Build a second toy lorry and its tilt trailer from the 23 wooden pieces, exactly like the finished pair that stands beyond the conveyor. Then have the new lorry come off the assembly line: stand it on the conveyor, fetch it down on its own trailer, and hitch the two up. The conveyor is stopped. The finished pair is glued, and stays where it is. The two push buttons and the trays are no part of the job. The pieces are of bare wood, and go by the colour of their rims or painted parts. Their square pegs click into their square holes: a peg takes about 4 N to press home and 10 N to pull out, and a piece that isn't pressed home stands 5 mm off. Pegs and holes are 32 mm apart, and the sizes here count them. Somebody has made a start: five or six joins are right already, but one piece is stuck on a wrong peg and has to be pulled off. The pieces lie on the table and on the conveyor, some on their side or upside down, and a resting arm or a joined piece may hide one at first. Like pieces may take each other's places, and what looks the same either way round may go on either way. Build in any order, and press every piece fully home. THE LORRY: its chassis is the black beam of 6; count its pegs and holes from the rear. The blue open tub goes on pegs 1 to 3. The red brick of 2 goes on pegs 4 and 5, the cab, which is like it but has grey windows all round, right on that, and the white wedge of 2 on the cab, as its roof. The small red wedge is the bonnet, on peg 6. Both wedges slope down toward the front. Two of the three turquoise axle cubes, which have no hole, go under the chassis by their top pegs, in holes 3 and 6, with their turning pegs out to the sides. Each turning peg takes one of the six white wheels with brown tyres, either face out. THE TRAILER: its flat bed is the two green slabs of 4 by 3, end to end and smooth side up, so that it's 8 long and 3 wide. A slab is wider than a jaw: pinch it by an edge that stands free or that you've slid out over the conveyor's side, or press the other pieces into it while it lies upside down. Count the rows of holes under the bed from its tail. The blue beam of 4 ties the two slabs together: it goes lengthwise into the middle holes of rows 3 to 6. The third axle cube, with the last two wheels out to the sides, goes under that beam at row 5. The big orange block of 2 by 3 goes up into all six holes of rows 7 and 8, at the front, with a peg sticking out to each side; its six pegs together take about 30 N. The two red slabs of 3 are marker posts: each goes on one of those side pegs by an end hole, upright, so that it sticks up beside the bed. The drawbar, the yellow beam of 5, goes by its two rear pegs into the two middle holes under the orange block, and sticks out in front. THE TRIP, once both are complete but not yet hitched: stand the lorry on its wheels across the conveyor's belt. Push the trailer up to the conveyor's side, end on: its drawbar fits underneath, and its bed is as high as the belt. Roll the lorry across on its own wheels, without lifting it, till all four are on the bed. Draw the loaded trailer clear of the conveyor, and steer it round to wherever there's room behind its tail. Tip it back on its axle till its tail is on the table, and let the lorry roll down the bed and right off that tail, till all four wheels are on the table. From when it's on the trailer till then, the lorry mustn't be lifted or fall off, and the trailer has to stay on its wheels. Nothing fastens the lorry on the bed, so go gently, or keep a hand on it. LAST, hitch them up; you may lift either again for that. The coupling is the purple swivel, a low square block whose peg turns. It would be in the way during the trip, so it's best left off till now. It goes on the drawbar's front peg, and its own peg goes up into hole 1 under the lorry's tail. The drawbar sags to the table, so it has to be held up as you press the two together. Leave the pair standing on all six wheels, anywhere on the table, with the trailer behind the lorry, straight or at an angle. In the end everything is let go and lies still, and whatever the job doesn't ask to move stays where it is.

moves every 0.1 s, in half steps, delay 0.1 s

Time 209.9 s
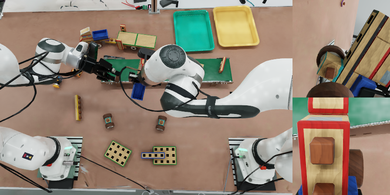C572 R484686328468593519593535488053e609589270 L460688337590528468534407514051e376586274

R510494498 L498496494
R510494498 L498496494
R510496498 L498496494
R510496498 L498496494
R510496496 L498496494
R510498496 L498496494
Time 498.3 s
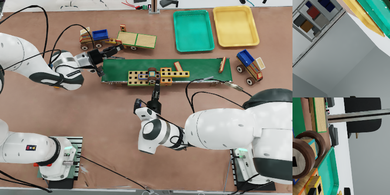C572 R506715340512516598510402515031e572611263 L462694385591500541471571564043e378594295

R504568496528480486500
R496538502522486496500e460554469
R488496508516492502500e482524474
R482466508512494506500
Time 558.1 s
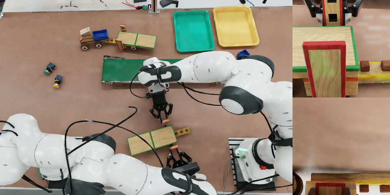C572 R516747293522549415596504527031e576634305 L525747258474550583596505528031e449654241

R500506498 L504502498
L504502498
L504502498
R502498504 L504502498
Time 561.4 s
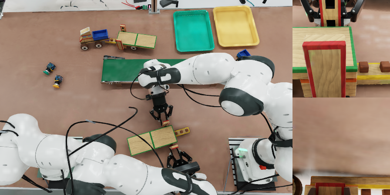C572 R516748291522549416596505528031e575633304 L526747259473549583596504528031e449656241

R502500494 L492500510
R502500496 L492500510
R502500496 L492500510
R502500494 L492500510
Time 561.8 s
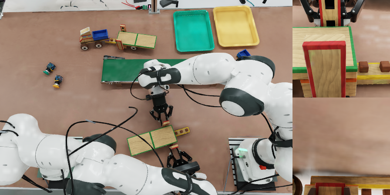C572 R516748291522550416596505528031e575633303 L526747259473549583596504528031e449655241

R502500494 L492500508
R504500494 L492500506
R504500492 L492502506
R504500492 L494502504
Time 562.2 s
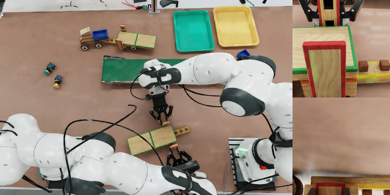C572 R516748291521550416596505527031e575632303 L526747259474550582596505527031e449653242

R504500494 L496502504
R502500494 L498502504
R502500496 L498502504
hold
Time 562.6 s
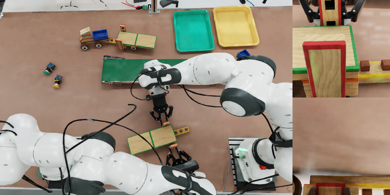C572 R516748290521550416596505528031e575632303 L525747260474550582596506527031e449653243

hold
L504498496
L504498494
L504498492
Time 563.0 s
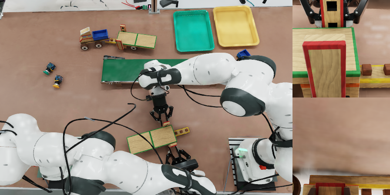C572 R516748290522550416596505528031e575632303 L524747261473550582596505529031e449653244

R500500500 L504498496
R502498498 L504496498
R504498492498498498490 L500496504502500500490
R506496486 L498496510504500502490
R506496482496496498490 L496496518506502502490
R508496476496494498490 L494494524506502502490
R508496478494494496490 L492494528506504502490
R508496480492496496490 L492494528506506502490
R510496480492498496490 L494494528504504502490
R510496482492502496490 L494494530502500500490
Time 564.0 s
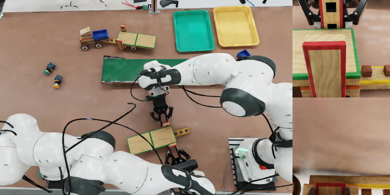C572 R516748289522549416596506528031e575632303 L524747261473549583596505528031e449652244

R510496482494502496490 L494494530504496502490
R510494482498502498490 L494494530504494502490
R510494482498500498490 L494494530508496502490
R510494482498498498490 L494494530510496504490
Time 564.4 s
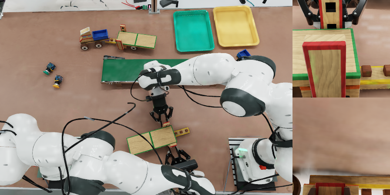C572 R516748289522550416596506528031e575632303 L524747261474550583596505527031e449652244

R510496482 L494494530510498504490
R508496482494498496490 L494494530510500504490
R508496486 L494494530508500502490
R506496490496500498490 L494494528506498502490
R504498498 L496496524
R502498504498500498490 L496496518504498502490
R500498508 L498498512502500500490
R500500512500500498490 L500498504
R500500512 L500498502
R500500512 L502498500
R500500512 L502498498
R500500512
R500500512
R500500512
R500500512
R500500510
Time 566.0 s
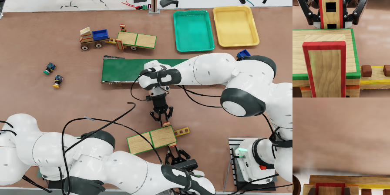C572 R516748290522550416596505528031e575632303 L524747261474549583596505527031e449652244

R500500506 L502500494
R498500504 L502500492
R500500504 L502500492
R500500504 L502500492
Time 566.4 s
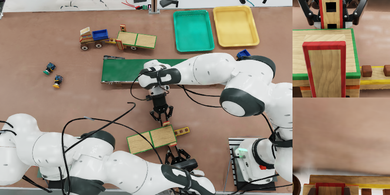C572 R516747290522549416596505528031e575633303 L524747262474549583596505528031e449652244

R500502504 L502500492
R500502504 L502500492
R500502506 L502500494
R498502506 L502502494
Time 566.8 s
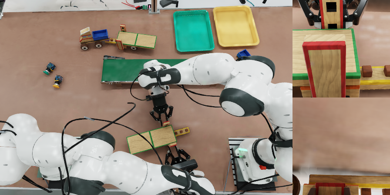C572 R516747290522549415596505528031e575633303 L524747261474549583596505527031e449652243

R498502506 L502502494
R498502506 L504502496
R498502506 L504502496
R498502506 L502502496
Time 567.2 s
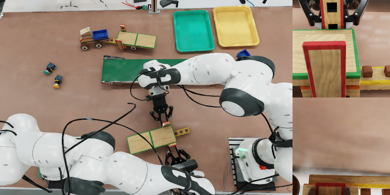C572 R516747290523549416596504528031e575633303 L524747261473548583596505528030e449652243

R498502506 L502502496
R498502506 L502502496
R498502506 L502502496
R498502506 L502502496
R498502506500502502523 L502500494498500500523
R498500504500502502523 L502500494498500500523
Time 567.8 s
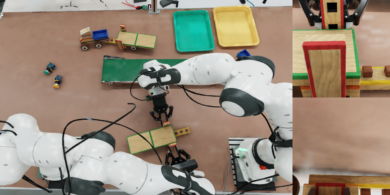C572 R516747290523549416596504529031e575633303 L524747261473548583596505528030e449652243

R498500504500502500523 L500500494500500500523
R498498500500502500515 L500500496500500500514
R500500488 L498504508
R502500478496498498500 L498506518
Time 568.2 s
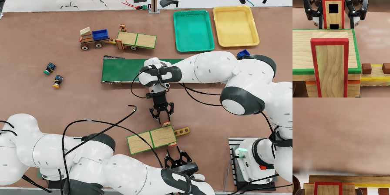C572 R516747293521550416596505527054e576633304 L524746258475548584596504527053e449652242

R500500476 L498508522
R500500476 L500506518
R500496480 L500504508
R498494484 L502500496
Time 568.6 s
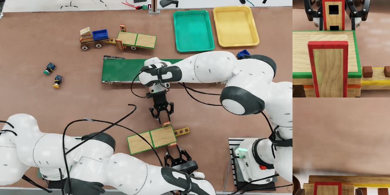C572 R516747293521550416596505527054e576633304 L524747261473548584596505528053e449653242

R494482502 L508492478
R492468520 L510486464
R505442538502498500500 L513478452
R519420552506498500500 L513474446
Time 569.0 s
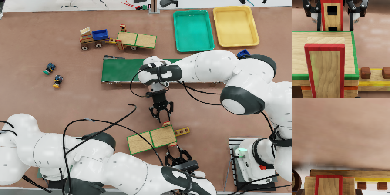C572 R516744295522550416596505528054e576632304 L525746260473548583596504528053e449653242

R557402559512498504500 L509478448
R589386559518496506500 L507482456
R625388558524496508500 L502492468
R651396550528494512500 L500496480
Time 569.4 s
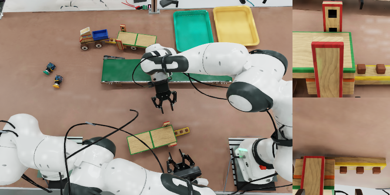C572 R522733308523556420595503530054e582625304 L527742254475548584596503528053e448655238

R669414546530494514500 L498500488
R673432542532494516500 L496498490
R675448540532494518500 L496498490
R673458540532494518500 L496496490
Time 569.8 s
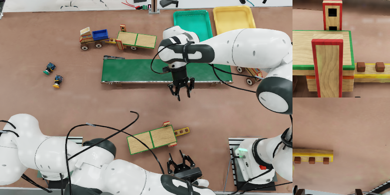C572 R544721322523569431594502533054e595607298 L527743254474548584596503528053e448656237

R671466542532492520500 L496496490
R669470544532492520500 L498496490
R667474544534492520500 L498498494
R663476546534492520500
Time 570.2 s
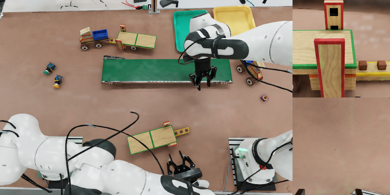C572 R570716335520581444593502536054e610595289 L527742252473549583596505528053e448656237

R661478546534492520500
R659480546534492520500
R657484546534490520500
R653486546534490520500
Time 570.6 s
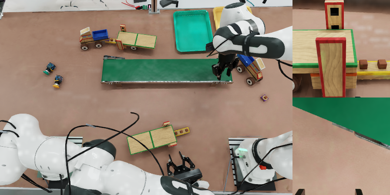C572 R595713348516590460592501539054e622589280 L527742252473548583596505528053e448656237

R651490548534490520500
R647492550534490520500
R647494550534490520500
R645496552536488518500
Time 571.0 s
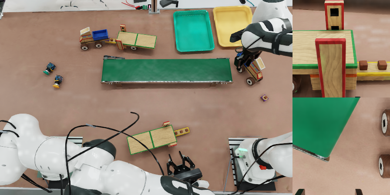C572 R621711361510597477591500542054e631586273 L527742252473548583596505528053e448656237

R631498548532490516500
R615498542530490516500
R578500525522490512500
R546502515518492512500
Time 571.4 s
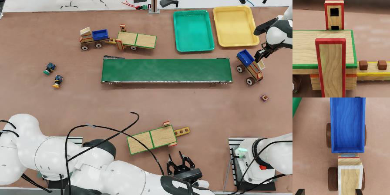C572 R645710372505600494589498545054e637586271 L527742252473548583596505528053e448656237

R510504500510494510500
R488506490506494510500
R478506486504496510500
R476508484504496510500
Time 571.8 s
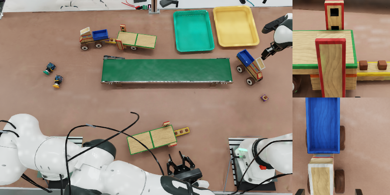C572 R651709374505600498589497546054e638586271 L527742252473548583596505528053e448656237

R476508484504496510500
R478508484502496510500
R480504484502498508500
R484498488502500506500
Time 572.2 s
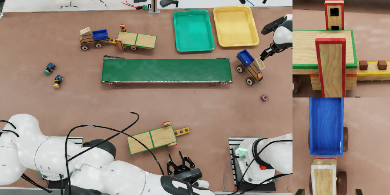C572 R650710374503600499588498547054e638586271 L527742252473548583596505528053e448656237

R488494492
R492494496
R496496498
hold
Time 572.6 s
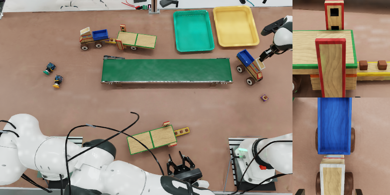C572 R648710372501600500588500547054e639586269 L527742252473548583596505528053e448656237

hold
R502504502
R502504504
R502504504
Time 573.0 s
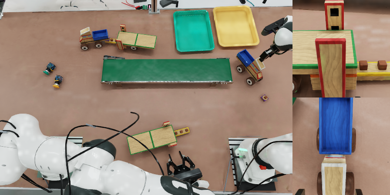C572 R648710372500600500588500547054e639586268 L527742252473548583596505528053e448656237

R502502504
R504502504
R504504504
R504502504
R502510504
R502516504
R502532504
R502546506
R502558504
R502562504
R504562504
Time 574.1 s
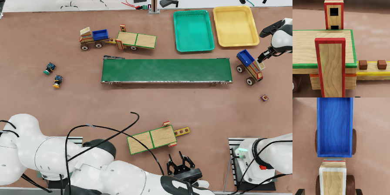C572 R648715372500600500588500547054e638586271 L527742252473548583596505528053e448656237

R504558504
R504556502
R502554502
R502552502
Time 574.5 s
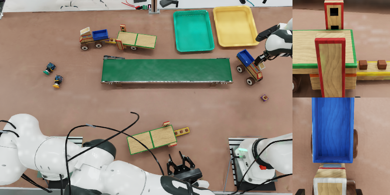C572 R648722373500600500588500547054e636587277 L527742252473548583596505528053e448656237

R502548502
R502542500
R502534500
R500526500
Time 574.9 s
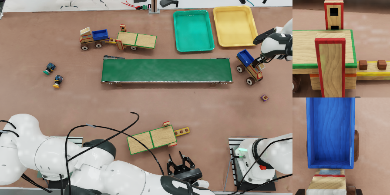C572 R648728373500600500588500547054e634589281 L527742252473548583596505528053e448656237

R498518500
R498512500
R498510500
R498508500
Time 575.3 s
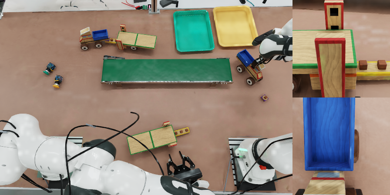C572 R649730373501600500588500547054e633589283 L527742252473548583596505528053e448656237

R498508500
R498506500
R498504500
hold
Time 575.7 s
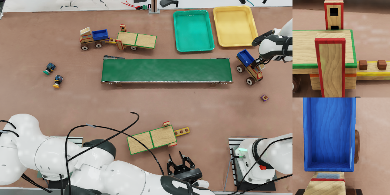C572 R649731373501600500588500547054e633589284 L527742252473548583596505528053e448656237

hold
hold
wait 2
R500498500500500500460 L500486500
R500498500500500500460 L500472500
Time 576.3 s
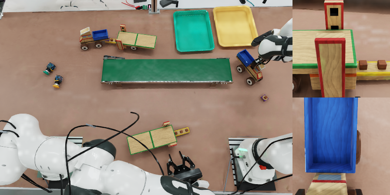C572 R648731373501600500588500547053e633589284 L527742252473548583596505528053e448656237

R500498500500500500460 L498434504496500500500
R502498500500500500465 L496400508494500500500
R502498500500500500468 L492358518486500498500
R502498500500500500468 L486330526480500498500
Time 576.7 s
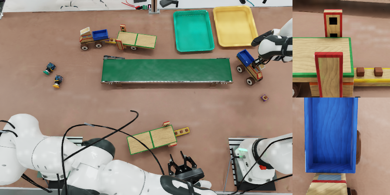C572 R648731373501600500588500547032e633589284 L528735252474551582596504528053e447650238

R502490500500500500468 L477318540468500494500
R502480500 L471318552458502489500
R502458500 L465338570446504485500
R502436500 L459354581438504483500
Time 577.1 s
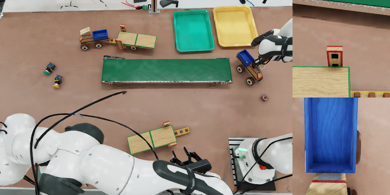C572 R648731373501600500588500547032e633589283 L528709257475566571595505530053e441628249

R502416500 L453386591432502481500
R502400498 L451410595428502479500
R504408496 L451444595426502477500
R506422492 L453468591424502477500
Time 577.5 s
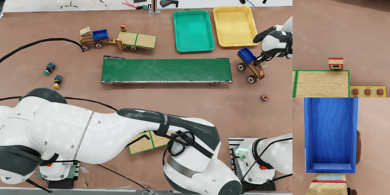C572 R647725374500600499588500548032e634588280 L525691270483590539596506529053e423605266

R508444490 L457498587424502477500
R510462490 L463518582424502475500
R512474492 L469550576426500475500
R512478492 L473574570428500475500
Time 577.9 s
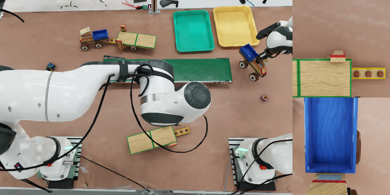C572 R647719374499600500587501549032e636587275 L519689285495600496596506528053e407595276

R512478492 L479606556436502479500
R510478494 L489628544440504481500
R506480496 L506634522452504483500
R502486498 L518634506462504485500
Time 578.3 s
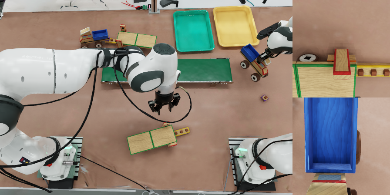C572 R648718373501600499588500548032e637587274 L512705298505593465596506529053e403598287

R500494500 L526604494474504490500
L526572486484506494500
R500506500 L526530484492506494500
R500508498 L526500488496506494500
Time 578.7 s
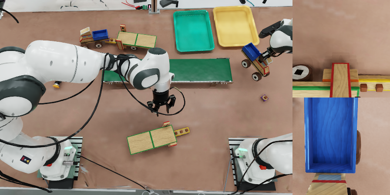C572 R648715373500600500588500547032e637586272 L512723300508588453596507529053e406606298

R500508500 L526486492498506494500
R500508500 L524484490498506496500
R500506500 L522486490498506496500
R500506500 L522486488498506496500
